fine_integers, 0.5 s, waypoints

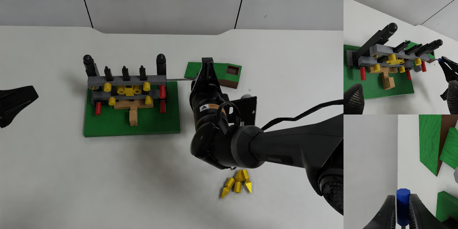R 398 -79 120, 88 3 -48, -48 -2 -88, 10. L 274 237 250, 71 -55 -44, -16 -73 66, 68. Camera 11 -14 700, 47 0 -89, 1 -100 0
39764,-7850,11981,-15879,15342,-9189,1022,27418,23742,25015,21774,1917,10081,6822

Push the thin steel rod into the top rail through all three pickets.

39720,-6399,12153,-15806,15352,-9210,0,27398,23717,25016,21774,1893,10068,6880
